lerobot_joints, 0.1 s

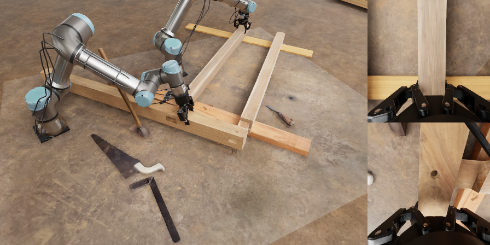R joints 130 -56 87 -141 -96 10, 511 144 107, 32 14 -94, -49 87 -3, 73. L joints 172 -53 77 -114 -90 -32, -33 1148 84, 0 0 -100, -91 -41 0, 64. Camera 1220 -475 1023, -55 45 -71, 63 78 0
{"right_j1.pos": 130.2, "right_j2.pos": -56.0, "right_j3.pos": 86.9, "right_j4.pos": -140.5, "right_j5.pos": -95.6, "right_j6.pos": 9.8, "right_grip.pos": 83, "left_j1.pos": 172.1, "left_j2.pos": -52.9, "left_j3.pos": 77.4, "left_j4.pos": -114.4, "left_j5.pos": -90.5, "left_j6.pos": -31.8, "left_grip.pos": 73}

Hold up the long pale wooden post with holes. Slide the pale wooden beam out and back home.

{"right_j1.pos": 130.2, "right_j2.pos": -56.0, "right_j3.pos": 86.9, "right_j4.pos": -140.6, "right_j5.pos": -95.6, "right_j6.pos": 9.8, "right_grip.pos": 37, "left_j1.pos": 172.5, "left_j2.pos": -51.8, "left_j3.pos": 75.6, "left_j4.pos": -114.2, "left_j5.pos": -90.4, "left_j6.pos": -31.4, "left_grip.pos": 27}
